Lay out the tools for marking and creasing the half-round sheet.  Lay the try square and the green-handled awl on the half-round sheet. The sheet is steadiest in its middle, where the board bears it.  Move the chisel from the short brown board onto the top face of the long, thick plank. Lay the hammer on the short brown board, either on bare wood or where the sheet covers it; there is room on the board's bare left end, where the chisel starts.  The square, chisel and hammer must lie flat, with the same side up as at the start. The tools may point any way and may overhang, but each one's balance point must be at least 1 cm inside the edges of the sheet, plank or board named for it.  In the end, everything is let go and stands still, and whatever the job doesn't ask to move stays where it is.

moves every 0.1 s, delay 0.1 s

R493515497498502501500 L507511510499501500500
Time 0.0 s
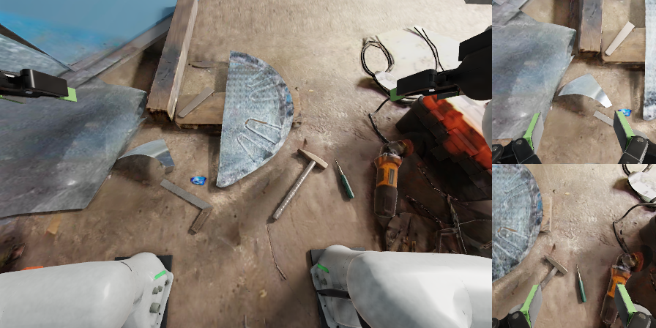C568 R583582323500589547600499503087e572535173 L405580317499587549600499503088e428535168

R486531494496504501500 L513521520498502501500
R476553490490511503500 L524538536495507502500
R467568488485517505500 L534550549492512503500
R462577488481522507493 L541558558488517503500
R461581489478524508493 L544561562486520503500
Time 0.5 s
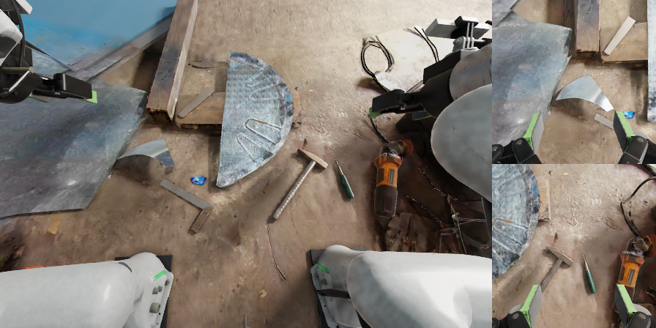C568 R577597319501593536600502493087e571533176 L410590324499589545600502498088e425527177

R462582490477525508485 L543559565485521504492
R461582491476526509492 L541557567484521504492
R461582492476526509485 L540556568485521504488
R460583491475526509492 L540556568485521504495
R460584491476524508489 L541557568485521504491
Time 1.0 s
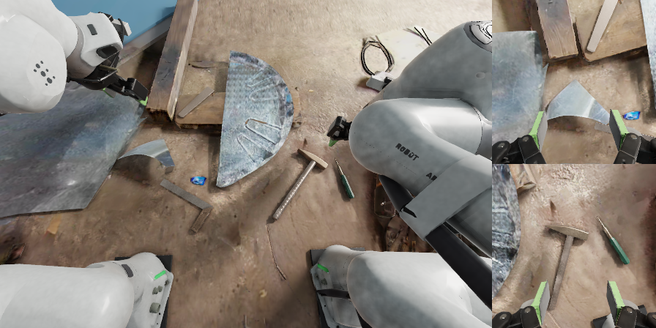C568 R564627312499600508592505461068e568519196 L423612343502596527596505473077e420510213

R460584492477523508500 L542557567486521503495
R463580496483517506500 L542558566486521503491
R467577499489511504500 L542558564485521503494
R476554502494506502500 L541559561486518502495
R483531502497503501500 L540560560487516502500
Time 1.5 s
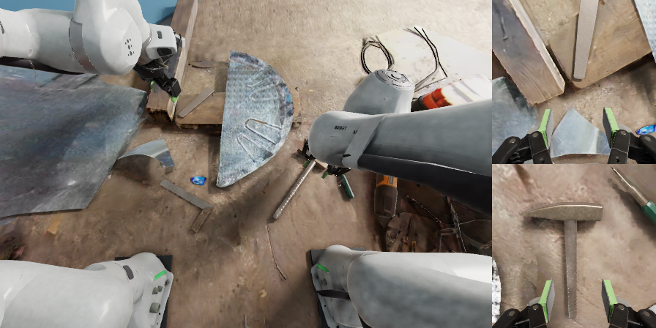C568 R554657308491599487581500441060e568508231 L437634364501600510586504449065e425513253

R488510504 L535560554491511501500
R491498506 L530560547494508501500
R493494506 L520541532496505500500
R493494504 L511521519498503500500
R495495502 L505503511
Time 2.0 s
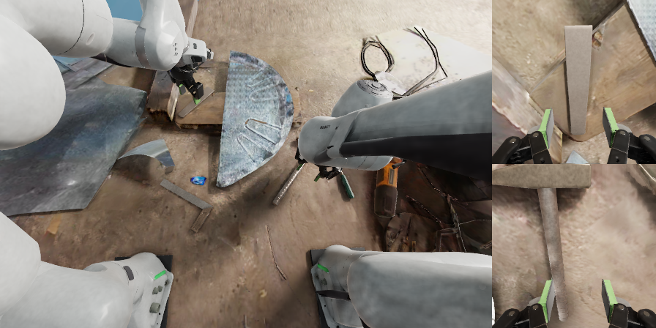C568 R551663308490598485580499440060e568509243 L447657380500600500580500440065e431527280

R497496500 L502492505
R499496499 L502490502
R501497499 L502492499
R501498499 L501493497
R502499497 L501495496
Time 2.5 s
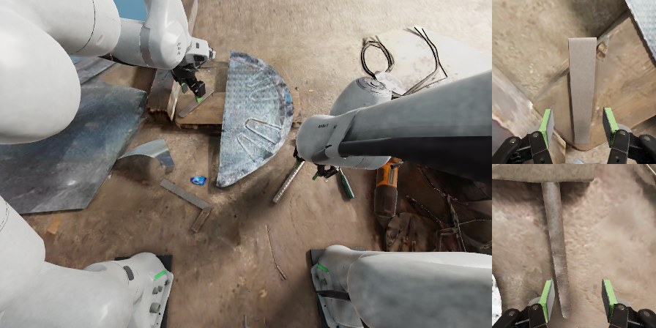C568 R550662309490598486580500440060e567509242 L448657383500600501579501439065e432529282

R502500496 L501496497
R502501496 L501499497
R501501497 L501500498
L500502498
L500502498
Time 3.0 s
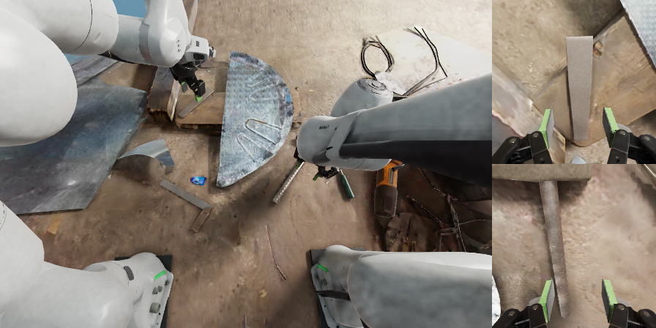C568 R550662308490599486580500439060e567509241 L448656382500600500579500438065e432529282

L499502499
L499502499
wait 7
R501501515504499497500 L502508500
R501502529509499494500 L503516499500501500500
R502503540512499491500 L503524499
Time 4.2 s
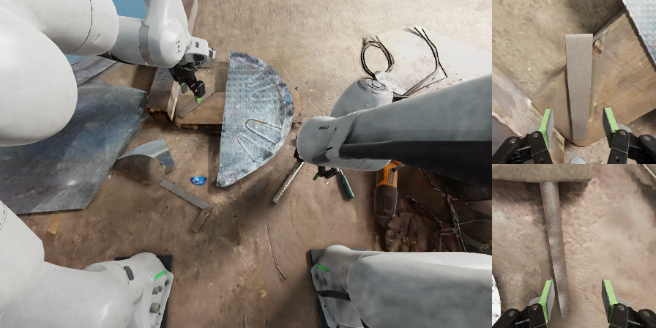C568 R550662310491599488580500439060e567509242 L448656381500600499579500439065e432529282

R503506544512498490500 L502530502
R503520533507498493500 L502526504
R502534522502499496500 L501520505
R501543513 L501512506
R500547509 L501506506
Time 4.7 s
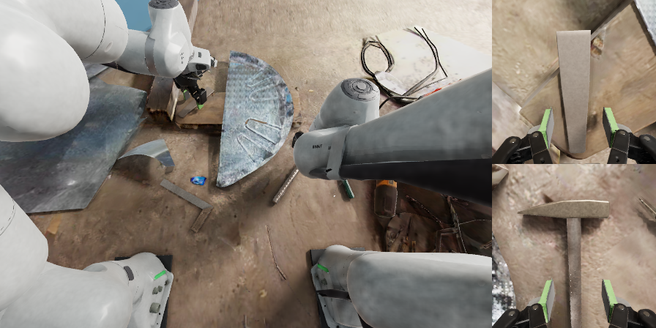C568 R551662320501600502580501440060e567509246 L448664380500600498579499438065e432531284

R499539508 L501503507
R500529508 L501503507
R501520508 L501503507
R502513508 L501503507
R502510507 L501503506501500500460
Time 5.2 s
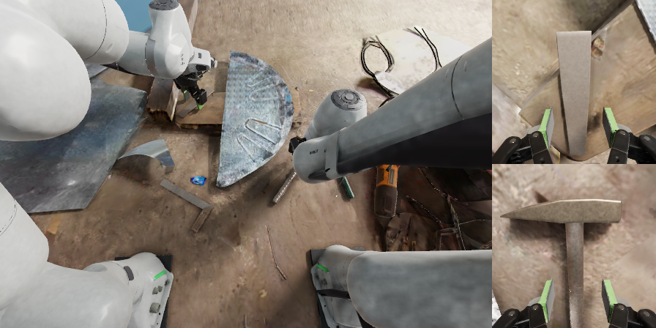C568 R550671320500600500580500440060e567512258 L449664380500600499578500438065e432531284

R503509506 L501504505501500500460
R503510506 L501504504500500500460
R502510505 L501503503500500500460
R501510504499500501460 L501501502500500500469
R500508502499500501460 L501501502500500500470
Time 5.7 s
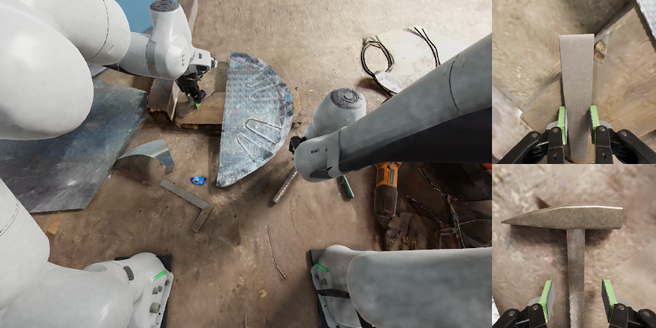C568 R551672321501600500580499441060e568513260 L449665381500600500578500438030e432532285

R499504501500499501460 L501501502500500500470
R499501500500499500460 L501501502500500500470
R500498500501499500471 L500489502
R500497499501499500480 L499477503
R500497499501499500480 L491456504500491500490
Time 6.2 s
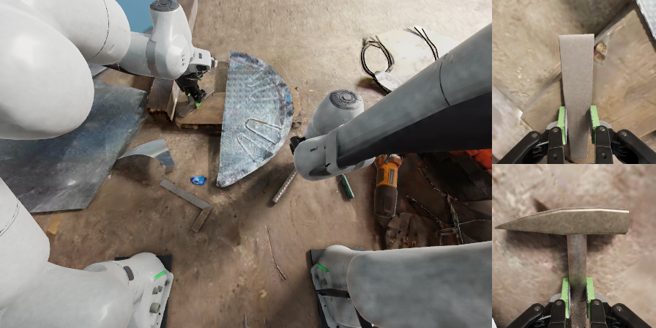C568 R551674322500600499580500440020e568514264 L449664382500600500578500438030e432532285

R500497499501499500480 L483437504499481500490
R500483500 L466429506499469500490
R499470500 L453428509499461500490
R492446504501496500490 L440442512499457500490
R486423508501493499490 L433458514498456500490
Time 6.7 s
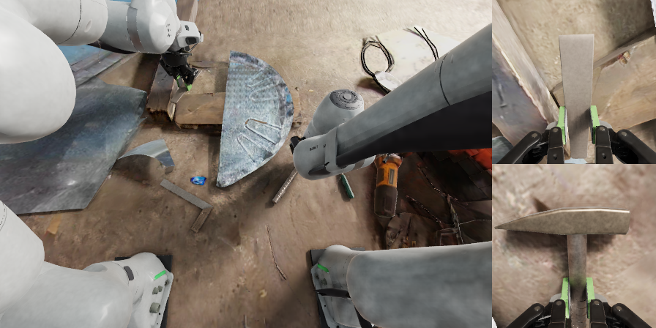C568 R550674321499600498580499441020e568513262 L440647388500600502592501462030e430529282

R472409518503488499490 L438483513498468499490
R459403524505483499490 L446502513498480499490
R442417529505481500490 L467509507498489499490
R430434531504479502490 L484508503497493499490
R422456534502479502490 L497501500498496499490
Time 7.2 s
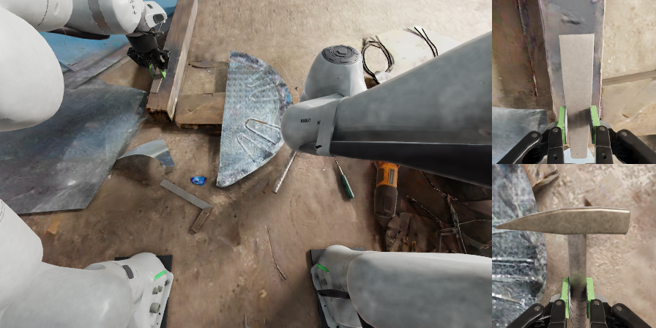C568 R539651329502600499589497455020e565509247 L419643394499600501600501492030e426530283

R419472538500478502490 L502494498499497499490
R418487542499478502490 L501491496499497499490
R417496546499478502490 L501490495499497499490
R417502548498478502490 L501491494498497499490
R416502548498479501490 L501492494
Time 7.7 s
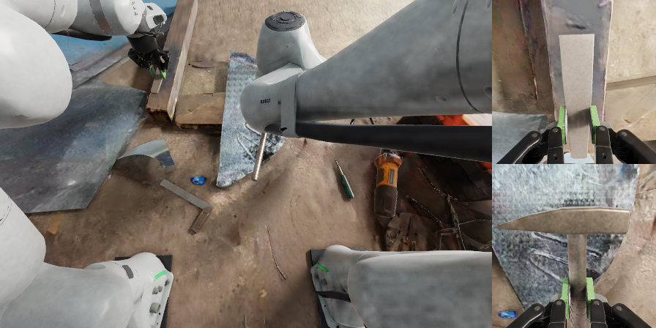C568 R512645341501600501598499481020e561513257 L419645395499600501600501494030e426531285

R415500548498481501490 L500494494
R414498548499482501490 L500496496
R418495546500488501490 L500499497
R422493543500492500490 L500502497
R446489531500497500490 L499503497
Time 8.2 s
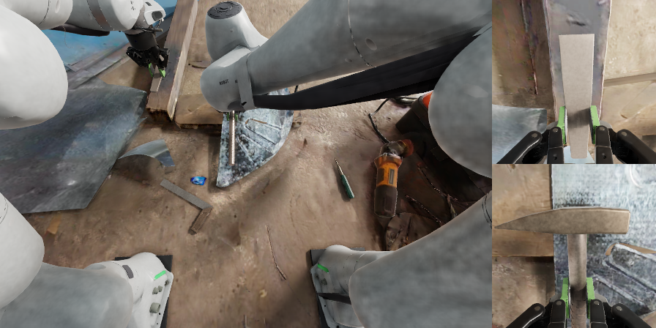C568 R484652356500600500600500502020e554525280 L419642394500600499600500495030e425531284

R466485520 L499503497
R484482511 L499502498
R494478505
R496476502
R495475500
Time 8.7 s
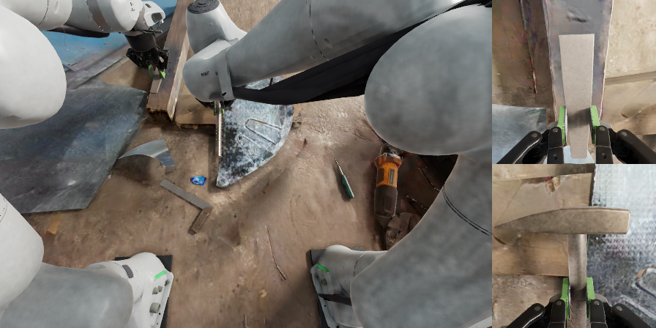C568 R475654363499600498600501504020e549533288 L419643394500600499600500496030e425531284

R495477499
R496482497
R499489495
R501496495
R502502496
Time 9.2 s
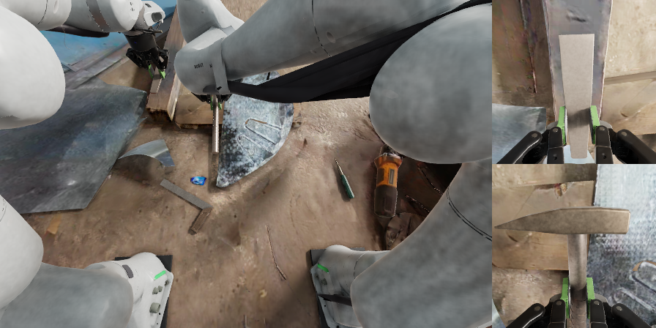C568 R473648364501600500600499504020e548531286 L419643393500600499600499496030e425530284

R503505497
R503505498
R502503499
hold
R499500502
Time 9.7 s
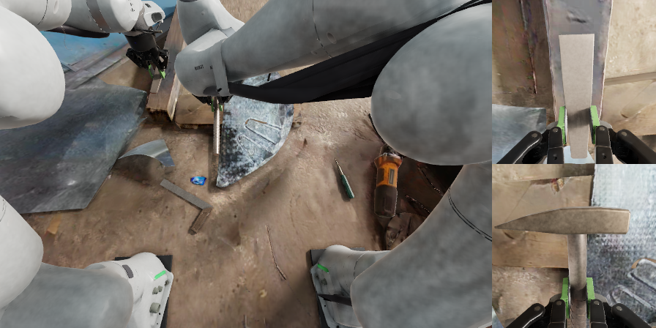C568 R474649362502600499600498504020e549531286 L419643394500600499600500496030e425530284

R498499502
R497499501
R497500499 L500511500
R498500499 L500521501
L500529501
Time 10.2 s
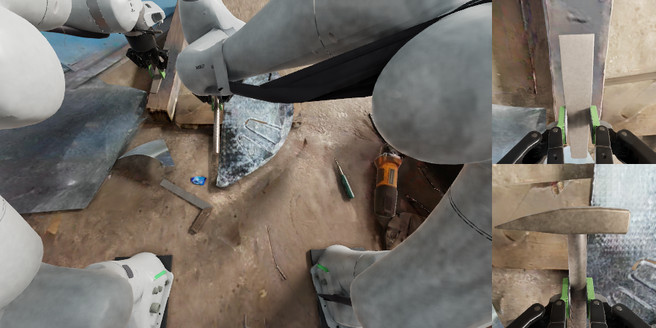C568 R474648363501600500600499503020e549531286 L419644394500600499600500496030e425531284

L500534502
L500528503
L500521504
L500512505
L500506505
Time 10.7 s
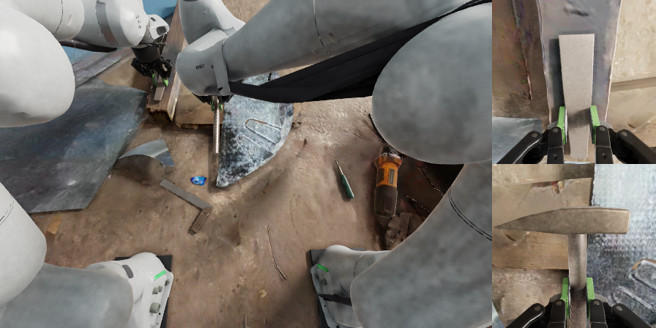C568 R474649363500600500600500503020e549531286 L419652393500600499600500495030e425533286

L500503505
L500503505
L500503505500501500526
L500502505500501500526
L500501505500500500526
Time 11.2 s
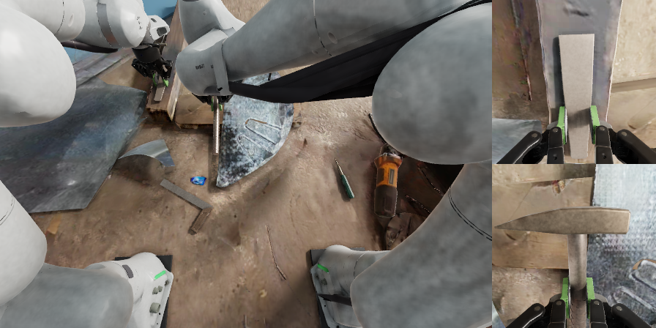C568 R474649363500600500600500504020e549531286 L419652393500600499600500495035e425533286

L500500504500500500517
R491501505 L497484498500501500505
R481501510 L494469492
R465504519 L484450473493508502500
R451509528 L475436453486516503500
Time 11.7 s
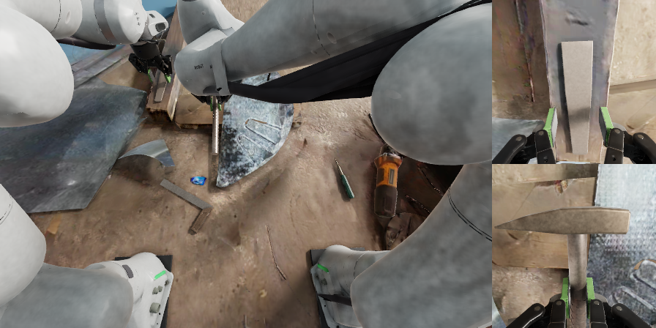C568 R472648363500600500600500504020e548532286 L419648394500600501600500494056e425531285

R454522529 L464433435481522506500
R462535527 L455436426479526508500
R477541522499502498490 L452445421479527509507
R491541517500503497490 L451452418478528509507
R498537515501503497490 L453458417483521508508
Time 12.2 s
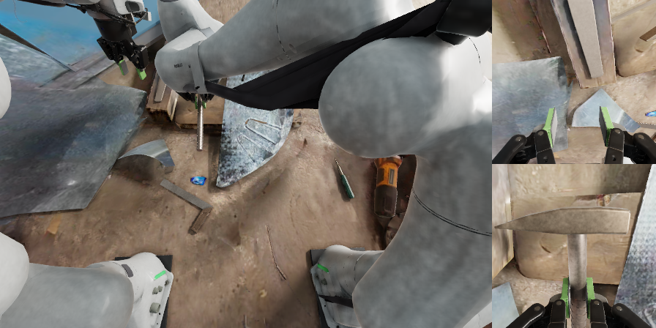C568 R458653367497600499600503506020e541541292 L407625374494598481594500466060e422522274

R501534513502502497490 L454460418488514507500
R500527512502502497490 L466471438493508505500
R499522511502502497490 L478482456496504504500
R498516511503502497490 L487492472497502504500
R498513511503501497490 L491499482497502504500
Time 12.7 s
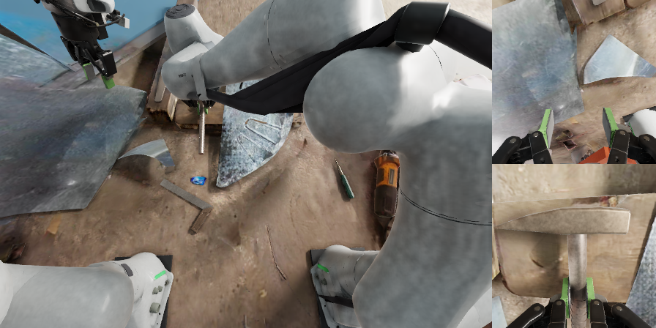C568 R459662368498600497600503505020e539546295 L396613355487595472588498453064e420515261

R499511510503501497490 L492501486497502504500
R499511510503501497490 L492501488497502505500
R500511510503502497527 L494499491498501504500
R500511510503502497527 L497497493
R500511510503502497527 L499496496
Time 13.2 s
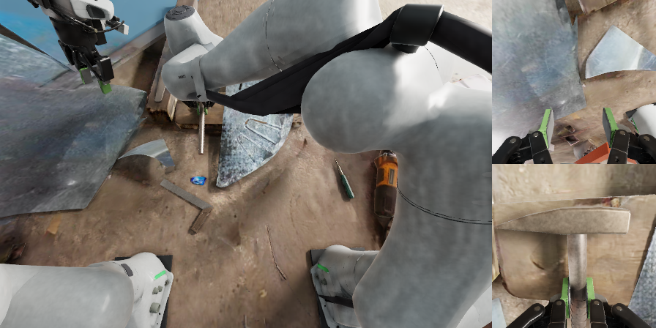C568 R458662369497600498600503505025e538547295 L394614352484594470587499451064e420514259

R502513507502502496517 L500496497
R504518501500501496505 L500497498
R504519499499501496500
R502516499
R501510501
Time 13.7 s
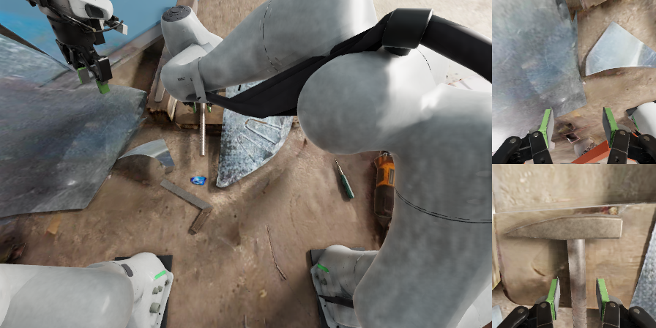C568 R458664371500600500600500504047e538548295 L394613351483594470587500451064e420514258

R500503501
R500498501
R500497500 L500501502
R501498499 L500501502
R501497498 L500501502
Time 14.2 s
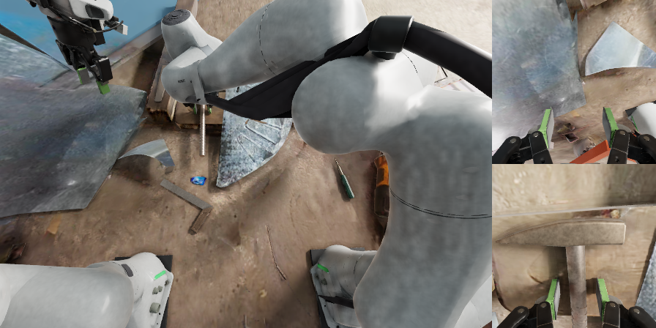C568 R458666371501600500600499504047e537550296 L394613351483594470588500452064e420514258

R501496498 L500501502
R505479496 L500501502
R510462493 L500501502
R530448482499499500500 L500501502
R550440470497498500500 L500501502
R571449455494497501500 L500501502
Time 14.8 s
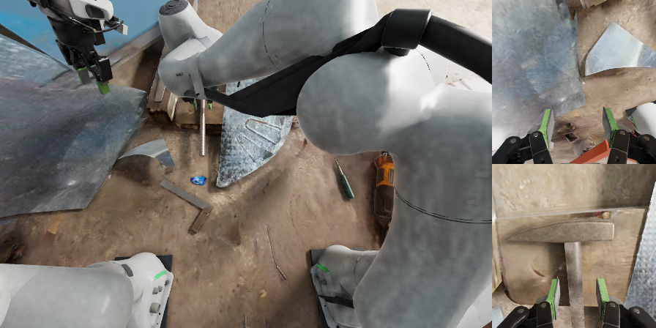C568 R460658372502600501600498503047e539546294 L394613351483594470588500452064e420514258

R587461443492496501500 L500501502
R595477437491495501500 L499501502
R596488434491495500500 L499501502
R594495434492495501500
R590498436493496502500
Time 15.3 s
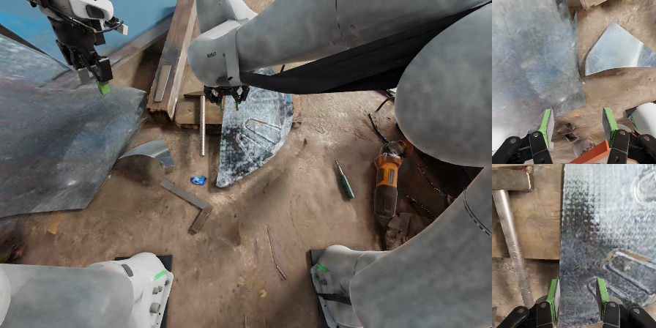C568 R488647359504600491600497508047e553527282 L394613351483594470588500452064e420514258

R588499437494496502505
R588499439494496502505 L499500502
R588498440494496502506 L499499502
R588498441495496502500 L500499502
R588498442495497502500
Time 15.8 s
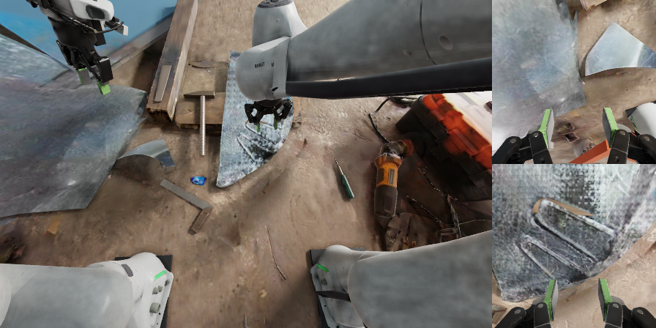C568 R519648341506598480599497514053e562516267 L394613351483594470588500452064e420514258

R587498442495497502500
R585498441495497502500
R584497441495497502500
R583499441495497502505
R582501441495497502505
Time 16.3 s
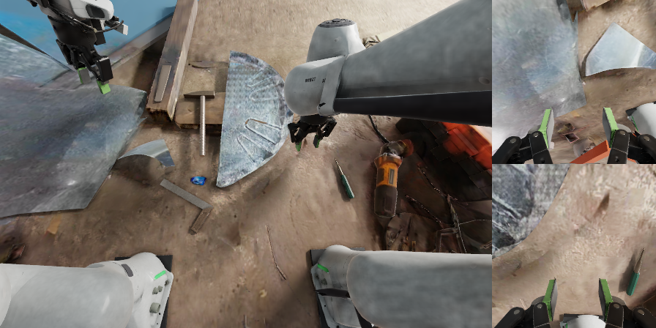C568 R552650324508595471598497518054e567511253 L394613351483594470588500452064e420514258

R582508442496497502500
R582514443497496501500
R569528451499497501500
R556540459501498501500
R533533471502498501500
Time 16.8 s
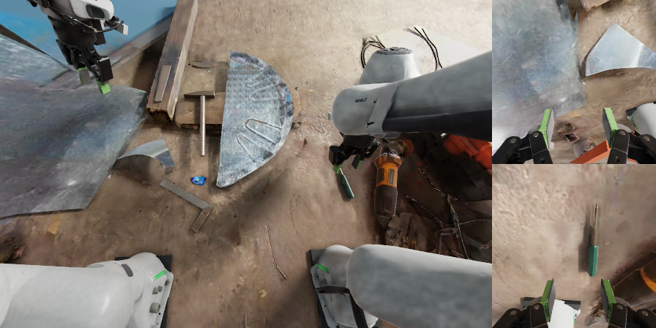C568 R581655307508593465598499520058e571509246 L394613351483594470588500452064e420514259

R515523481502498502500
R503513490501498502500
R500506494502498502500
R500504495502498501500
R500503495502498501500
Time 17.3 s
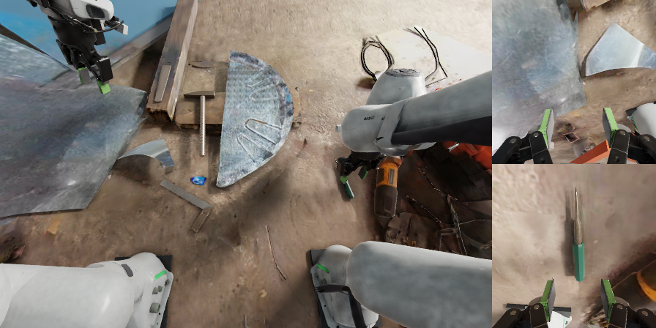C568 R587661303508593465598499520058e573509248 L394613351483594470588500452064e420514259

R500503494
R501501494
R501500496
R502498498
R501497500
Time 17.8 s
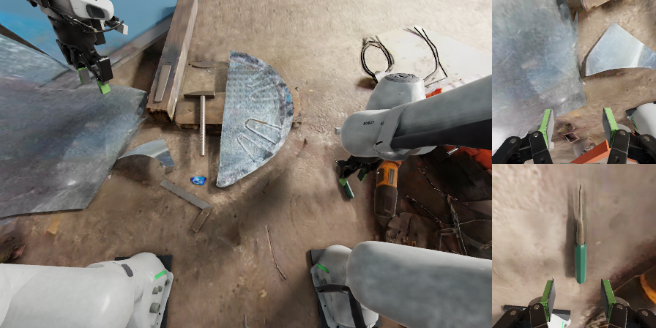C568 R587663301508594466598500522058e573509248 L394613351483594470588500452064e420514259

R501496500
R500496500
R500497500
R500497499
R499498499
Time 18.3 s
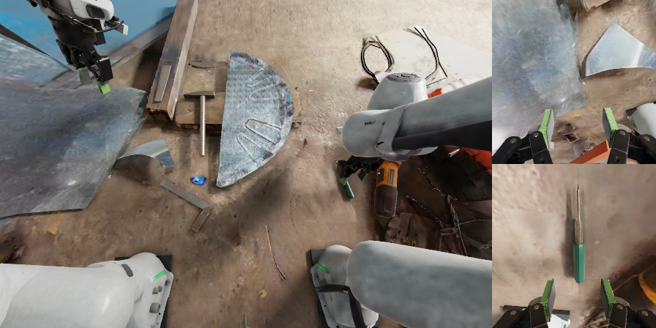C568 R587662302508594467598500522058e573509248 L394613351483594470588500452064e420514259

hold
hold
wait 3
R502514500 L510507487
R504528501499499500500 L521513474
R503536501 L537523455
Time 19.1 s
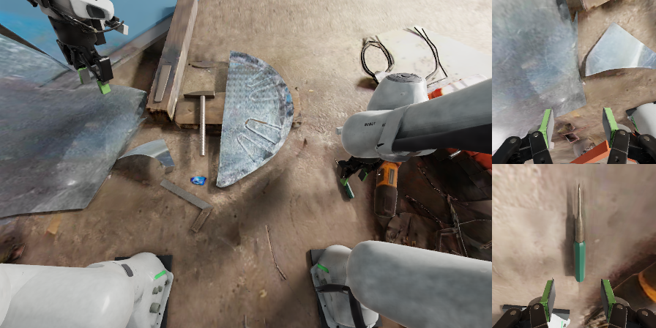C568 R587662301509594467597499523058e573509247 L395614351483594470588500452064e420514258

R501542502 L549529438
R499537502 L557531425
R499529503 L559530419
R500519505 L558530417
R501513507 L557530417
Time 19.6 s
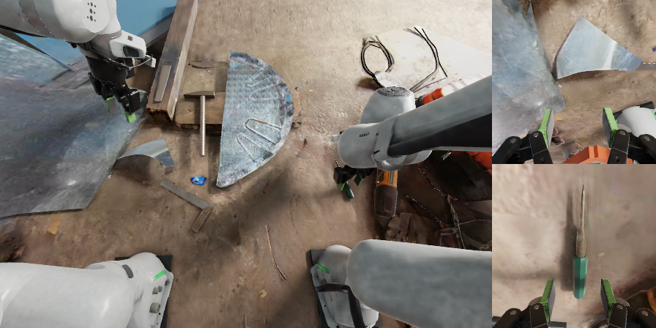C568 R588671300509594467597500525058e576511255 L412625333482593468587500451064e422511247

R502510509 L557531418502499498500
R502509508 L558532419502499497500
R502509508 L559532420502498497500
R501509506 L558532421502498497500
R499509504500501501460 L557532422502498497500
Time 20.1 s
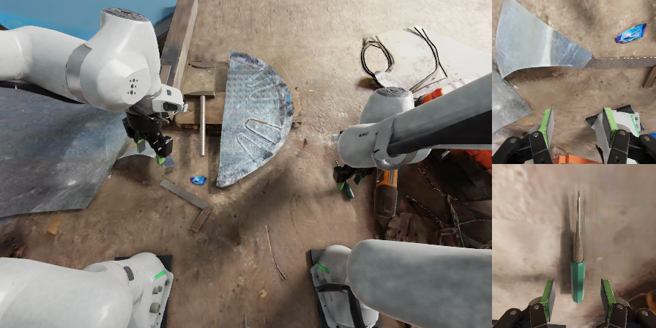C568 R588672301509594467597499524058e576512257 L432638308481593468587501450064e423508232

R499507502500501501460 L556532423502498497500
R498504500500500500460 L554534425502498498500
R499501500500500500460 L553536426502498498500
R499499499500500500473 L546541434502498498500
R499499498500500500483 L540544441502498498500
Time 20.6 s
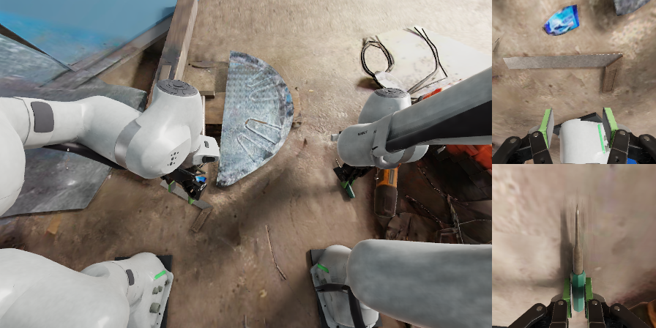C568 R588674302508594467597500523017e577513261 L453652283481593469587501450064e425508226

R499499498500500500483 L525533459
R499499498500500500483 L513521474499497499500
R497485500 L505511487498497499500
R495472503 L503505493498497499500
R483454517 L503502494499497498500
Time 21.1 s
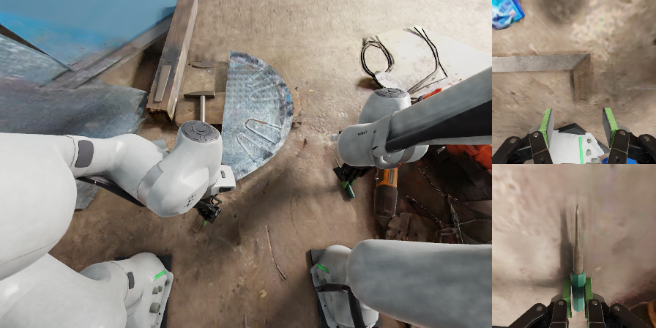C568 R588674302508594466597500523017e577513260 L461661271481594471586502449064e428508228

R472438531 L504501494499497498500
R458436548 L503501495499497499500
R448441557 L501501496
R443456562 L500501496
R440469564 L500501497
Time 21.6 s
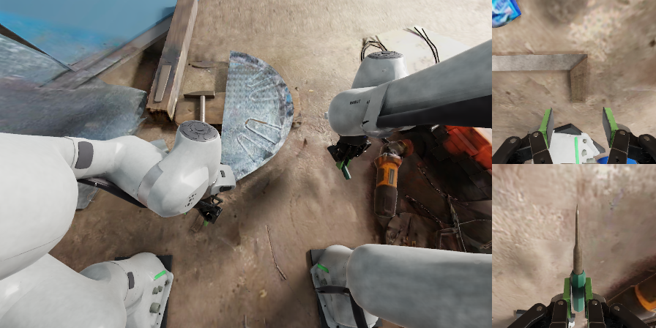C568 R578657316510594467597498524017e572511255 L462661271483594470588500452064e428508228

R439481566498502503490 L499501497
R438490568497502503490
R438496571496502504490
R437499572496502504490
R437499573496502504490
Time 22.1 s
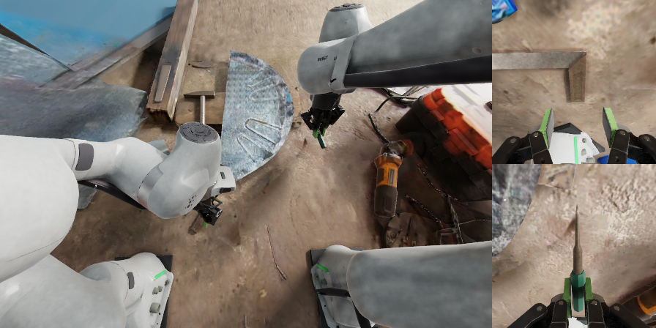C568 R558650340511595470597496524017e569515266 L462661270483594469588500452064e428508228

R438498573496502503490
R438498574497502503490
R439499575497502502490
R446507568497501502490
R453514562497500501490
